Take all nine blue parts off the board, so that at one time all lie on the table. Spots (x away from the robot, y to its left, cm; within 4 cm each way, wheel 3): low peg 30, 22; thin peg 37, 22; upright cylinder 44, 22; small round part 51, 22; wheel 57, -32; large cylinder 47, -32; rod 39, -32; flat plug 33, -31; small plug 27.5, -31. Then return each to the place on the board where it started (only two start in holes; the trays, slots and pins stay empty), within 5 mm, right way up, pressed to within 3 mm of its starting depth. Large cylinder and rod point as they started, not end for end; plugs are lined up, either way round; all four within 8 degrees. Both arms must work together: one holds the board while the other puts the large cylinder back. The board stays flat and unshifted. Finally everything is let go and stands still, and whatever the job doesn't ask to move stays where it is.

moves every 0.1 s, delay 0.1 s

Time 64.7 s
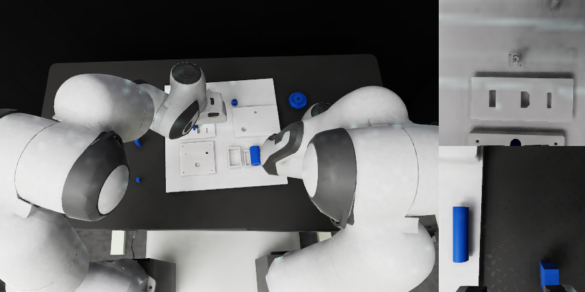C569 R556750336500600499599500512033e551602281 L473742356497600498600503510011e439608284

R484499500 L435494474502503497490
R484500500 L435495474502503497490
R483500501 L436498475502503497490
R483500501501501499500 L436501476503503498490
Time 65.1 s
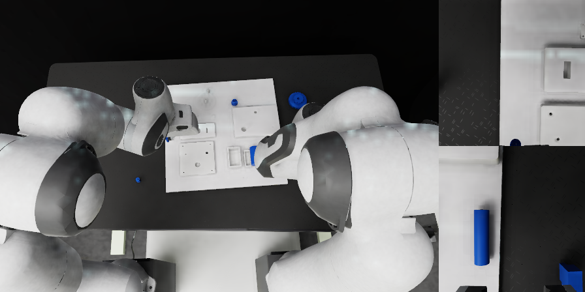C569 R551750336500600499599500511033e549602281 L453742346498600497600502509011e433603277

R484501501 L442509479503502498490
R484501502 L447516481503502498490
R486502502 L463523488503503498490
R488503502 L475529495503503498490
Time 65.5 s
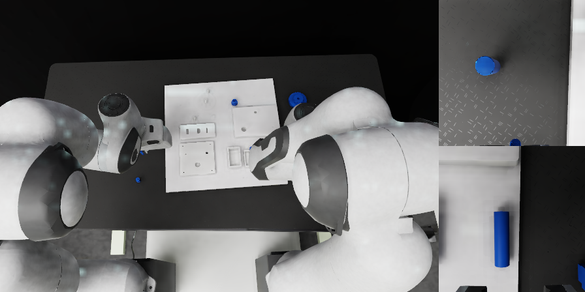C569 R546750336500600499599500510033e547602281 L432746336499600498599501510011e428602274

R491504502 L489529503502503498490
R494505503 L498529508501504499490
R496505503 L501523511501504499490
R498505503 L502516513501504499490
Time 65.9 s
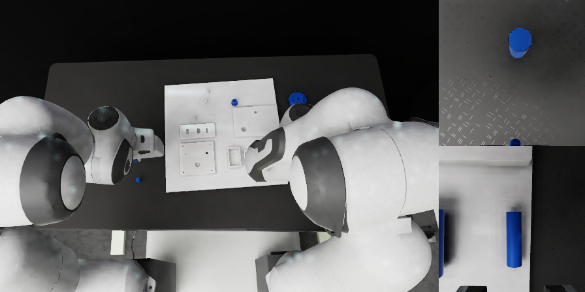C569 R544750335500600499599500510033e547602280 L430751333500600499599501511011e427603277

R498505503 L502511515501504500490
R498505503 L502507516502504500490
R498505503 L502506516502504500490
R499505503 L502507516502504500490
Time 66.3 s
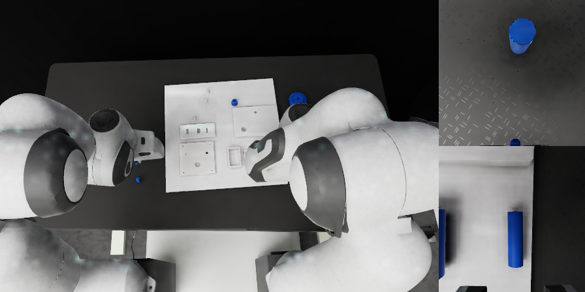C569 R543750335500600499599500510033e547602280 L429753333500600499599500511011e427605280

R501505502 L502507513501504500490
R503505502 L501507509500503500490
R503505501 L500506505
R502504501 L500503502
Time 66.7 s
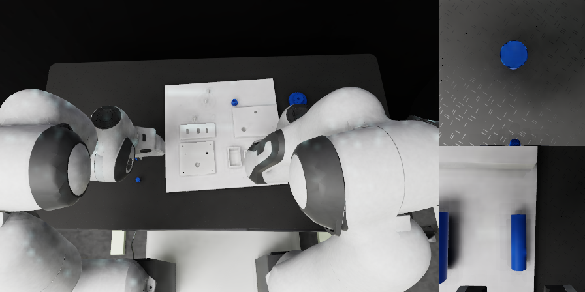C569 R543750336500600500599500511033e547603281 L430754337500600499600500508011e427606283

R501502501
R499500502 L499497499
R499499503 L499496498
R499498503 L499496498
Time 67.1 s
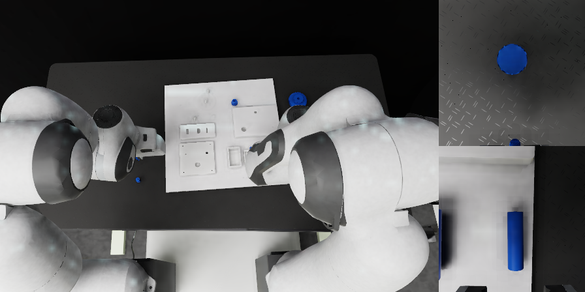C569 R544751335501600500599499510033e546603282 L430755337500600499600500507011e427607284

R500499502 L499496498
R500499501 L500496498
L500496498
L500496498
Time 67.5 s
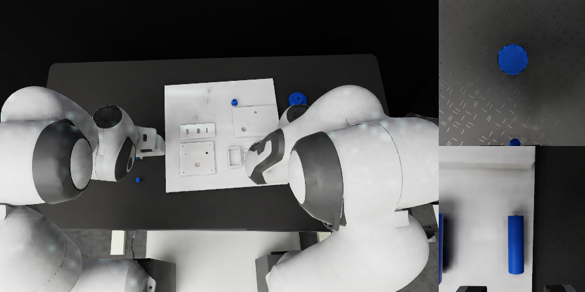C569 R543751336501600501599499511033e546603282 L430755337500600499600500507011e427607284

L500496498
L500496498
L500496498
L500497497
L500498497
L500499497
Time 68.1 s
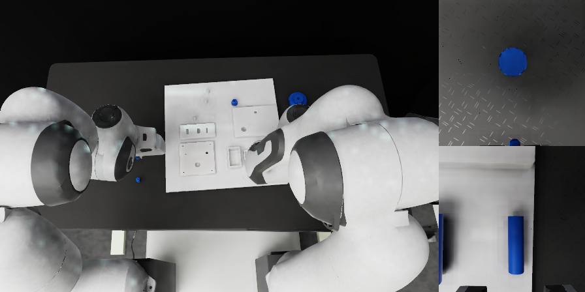C569 R543751336501600501599499511033e546603282 L430754337500600500600500507011e427606283

hold
hold
hold
hold
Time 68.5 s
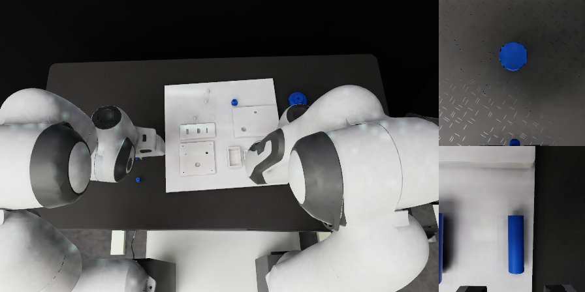C569 R543751336501600500599499511033e546603283 L430754337500600500600500507011e427606283

R500506508 L500506501
R500512514 L500511501
R500514515 L500512501
R500519514 L500514501
R500522512 L500516501
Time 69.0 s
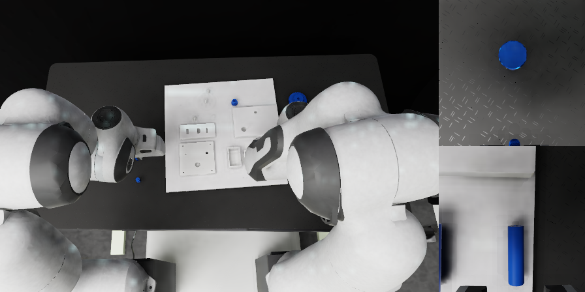C569 R543753339501600500599499510033e546605286 L430754336500600500600500507011e427606283

R500522510 L500517502
R501518509 L500518502
R501516507 L500517503
R501514505 L501516504
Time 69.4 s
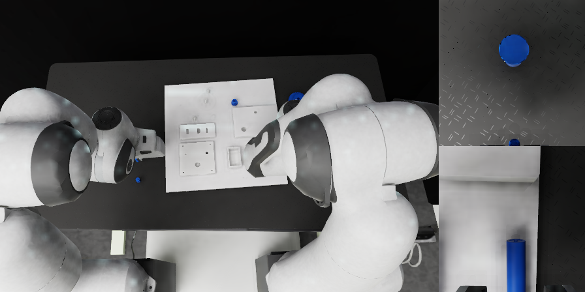C569 R543757341501600498599499510033e545608291 L430755336500600499600500507011e427607284

R500513503 L501516504
R500513503 L501515505
R500513503 L501515505
R500511503 L501515505
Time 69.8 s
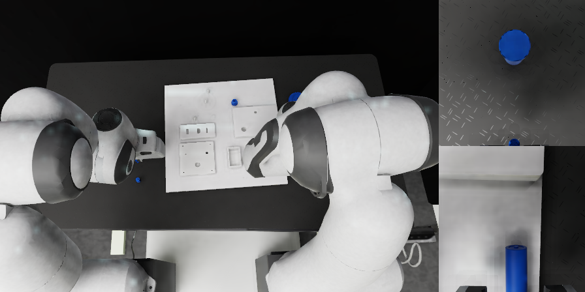C569 R543760341501600498599499510033e545610295 L430756335500600499600500507011e427607285

R501508503 L501514505
R501506503 L501514505
R501504503 L501513506
R501503503 L501513505
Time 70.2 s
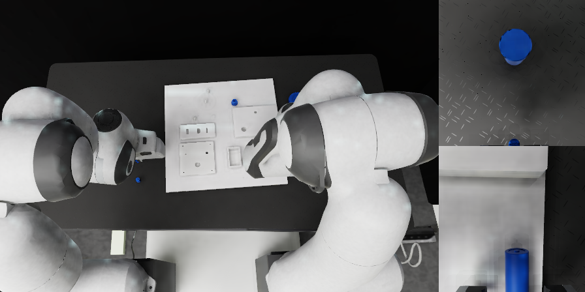C569 R543761341501600498599499510033e545611296 L430757336500600500600500507011e427608286

R500502503 L501511504
R501503501 L501507504
R500502500 L501503503
hold
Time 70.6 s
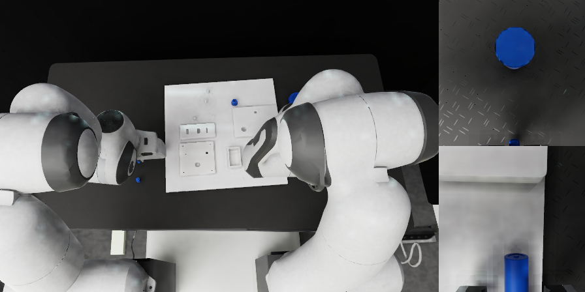C569 R543762342501600500599499511033e545611297 L430760337500600499600500507011e427610289

L500497500
L500498498
L500498498
L500498498
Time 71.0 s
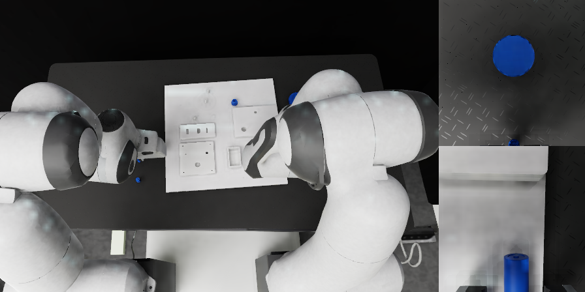C569 R543762342501600500599499511033e545612297 L430760337500600500600500507011e427610290

L500498498
L500498498
L500498498
L500498498
L500498498
L500498498
L500498498
L500498498
L500498498
L500498498
L500497499
L500497499
R500499500500500500467 L500497499500500500518
R500499500500500500467 L500497499500500500518
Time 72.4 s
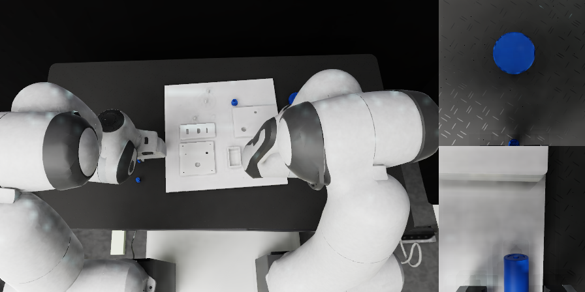C569 R543762342501600500599499511025e545612297 L430760337500600499600500507011e427610290

R500499500500500500482 L500498499500500500517
R500499500500500500487 L500498500
R500499500500500500487
R500499500500500500487
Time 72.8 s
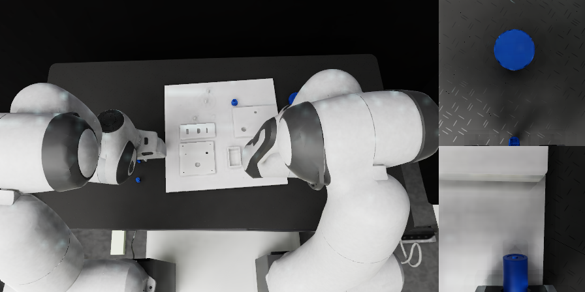C569 R543762342501600500599499511013e545612297 L430760337500600499600500507030e427610289

hold
R500493500 L500494500
R500487500 L500488500
R502475500 L505475503
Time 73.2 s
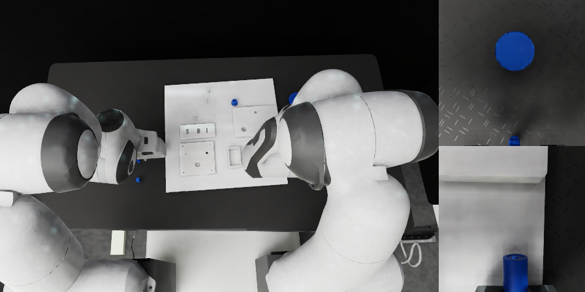C569 R543762342500600501599499511013e545611297 L430759337500600499600500507030e427609288

R504464498 L509465505
R522460501 L527463515
R539460502 L542465523
R554476503 L558475531501499499509
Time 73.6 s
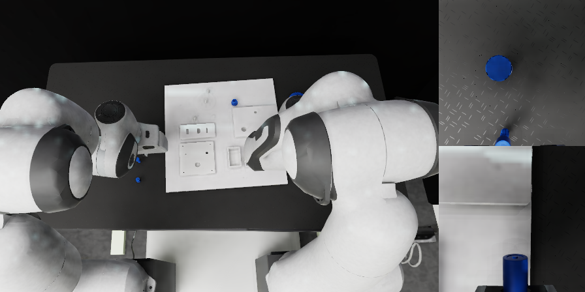C569 R546752346500600501600500510013e547607290 L434749340499600499600501507030e429605280

R562493503 L568485539501499499509
R552514501 L573496544500499498508
R537529501497499500490 L574504546
R519534502497499500490 L573511548
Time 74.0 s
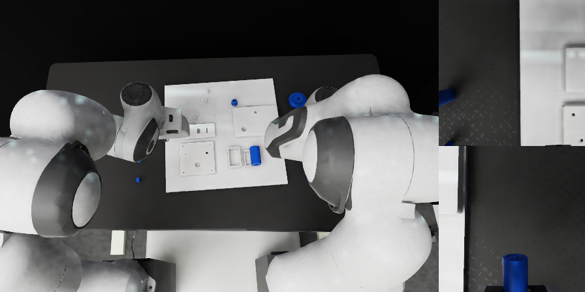C569 R561749348500600502599500510013e552605286 L451742348499600501600501507036e433604277

R506535504 L573517550
R500529504 L574521551
R499522504 L575522552
R501515503 L575523552
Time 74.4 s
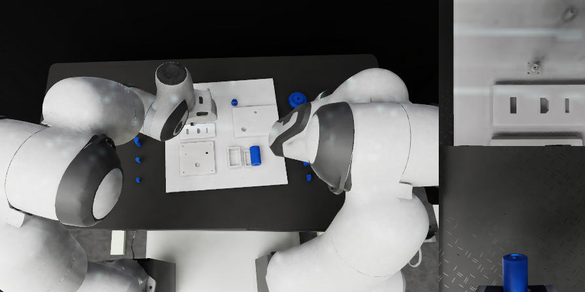C569 R564756348500600500599500511013e554608292 L474740362500600502600500508036e440609285

R502510503 L575523552
R503508502 L572523550
R503508502 L570525548
R502508501 L560527543
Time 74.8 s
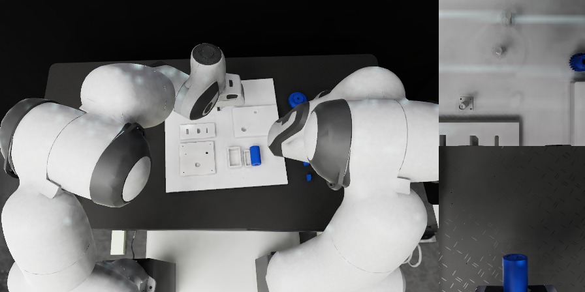C569 R564756348500600500599500511013e554609294 L491740373500600501600500508036e447615292

R502508501 L552528538
R501506501 L538530530
R500503501 L527531523
L517528517
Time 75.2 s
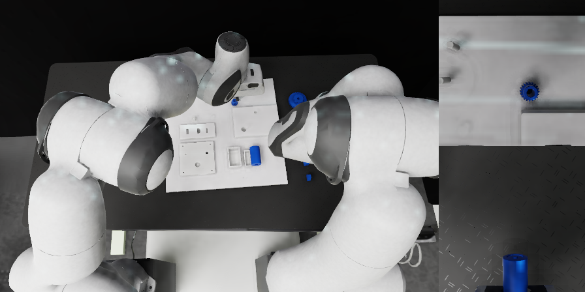C569 R564758348500600500599500511013e554610296 L505742382500600501600500508036e453624299

R500498500 L511524512
R500497500 L507520509
R500497499 L506518507
R500497499 L506517506
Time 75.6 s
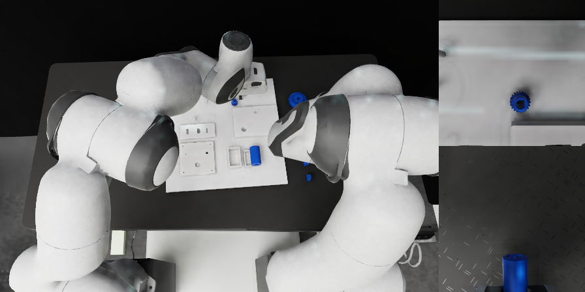C569 R564759349500600500599500511013e554611296 L507745384500600501600500508036e455627302

R500497499 L505517505
R500497499 L504514504
R500497499 L503510502
R500497499 L502504501
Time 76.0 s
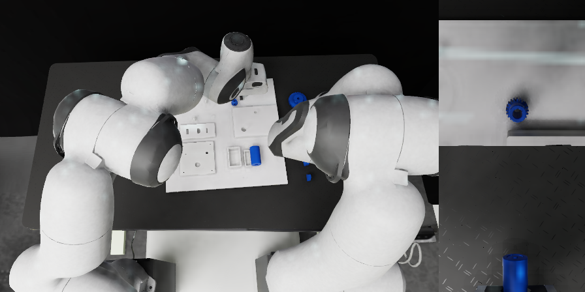C569 R564759349500600500599500511013e554611296 L507749385500600500600500508036e456630303

R500497499
R500497499 L500496499
R500497499 L500495498
R500498499 L499496498
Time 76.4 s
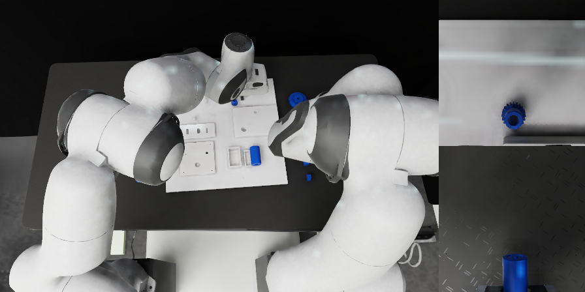C569 R564759349500600500599500511013e554611296 L508750386500600500600500508036e456631304

R500498498 L498496497
R500499498 L498497498
R500500497 L498497498
R500500497 L498497498
R500500497 L498497498
R500500497 L498498497
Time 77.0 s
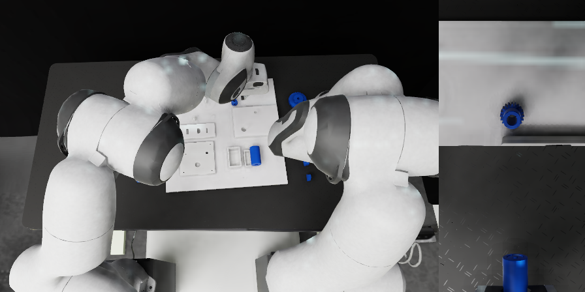C569 R564758349500600500599500511013e554610296 L508749386500600500600500508036e456631304

R500500498 L497499497
L497500496
L497500497
L498500498
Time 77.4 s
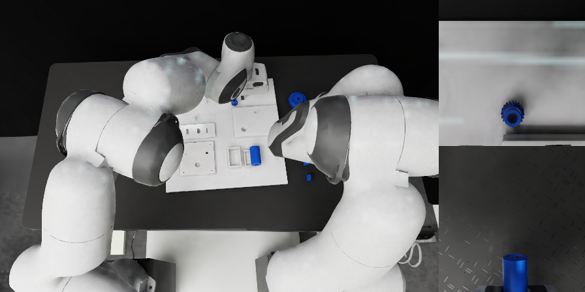C569 R564758348500600500599500511013e554610296 L508749385500600500600500508036e456631304

hold
hold
hold
hold
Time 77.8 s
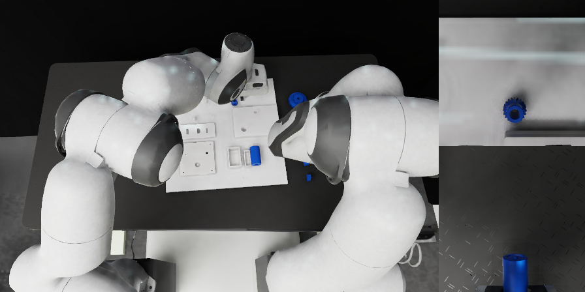C569 R564758348500600500599500511013e554610296 L508749385500600500600500508036e456630303

R500505500 L500507506
R500510500 L500514510
R500510500 L501515510
R500512501 L502520511
R499514502 L504524512
R498516502 L505525514
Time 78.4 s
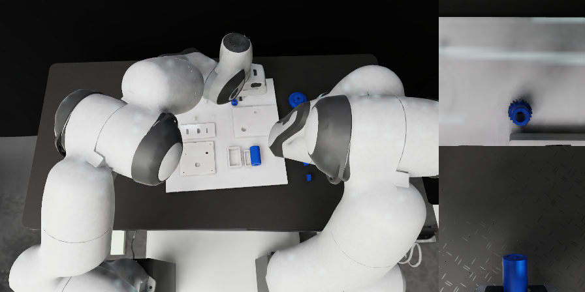C569 R565758348500600500599500511013e555610296 L506751385500600499600501508036e456631304

R498516502 L506523515
R498516503 L507522515
R498515504 L507521514
R499515505 L507520513
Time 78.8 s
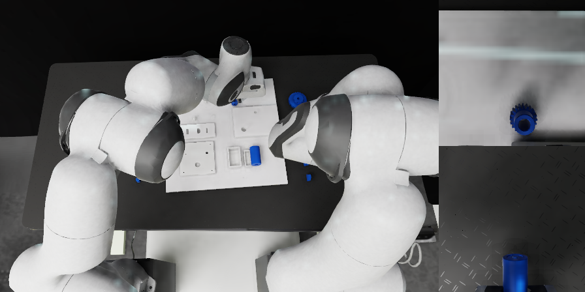C569 R564759347500600499599500511013e555611296 L506754385499600498600501509036e456633305

R499515506 L507520513
R499515506 L506520513
R499514506 L506518513
R499514506 L506515512
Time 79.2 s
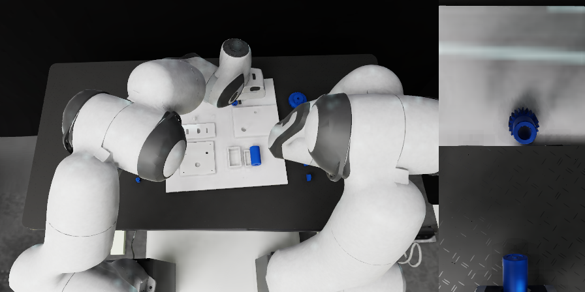C569 R564760347500600499599500511013e555611297 L506756386500600498600501509036e456635306

R499513506 L506513512
R499513507 L507511512
R499512506 L507511512
R499510506 L506511512
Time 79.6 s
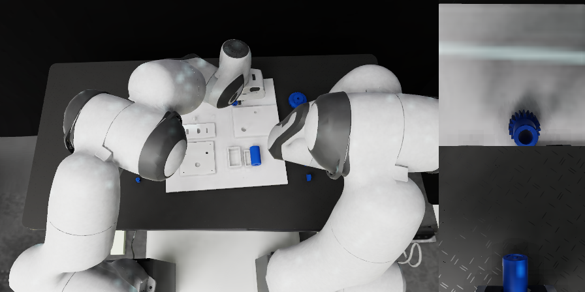C569 R564762347500600500599500512013e555612299 L507757386500600498600500509036e457636307

R500506505 L506511510
R500502504 L505508508
R500499502 L504504505
R500498500 L502500502
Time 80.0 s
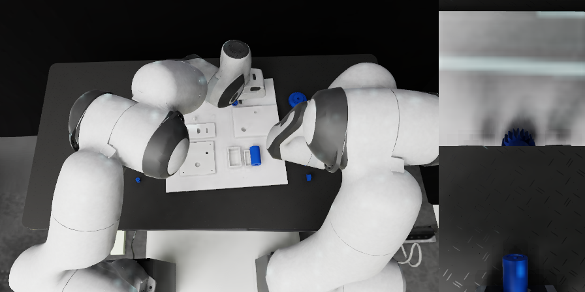C569 R564764349500600500599500511013e555614301 L508761389501600499600499508036e457639309

R500498499 L501497500
R500498498 L500496498
R500498498 L499496498
R500498498 L498497497
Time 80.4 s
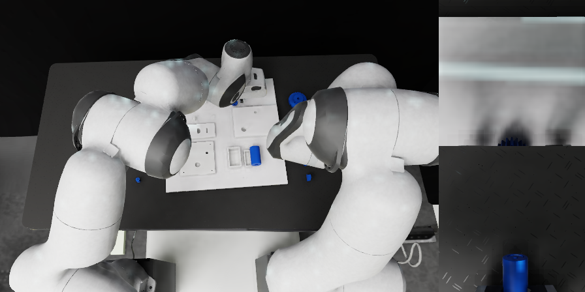C569 R564764349500600500599500511013e555614301 L508761389501600500600499507036e458640309

R500498498 L498497497
R500498498 L498497497
R500498498 L498497497
R500498498 L498497497
R500498498 L498497497
R499498498 L498497497
R499498499 L498498497
R499498499 L498499497
R499498499 L498499497
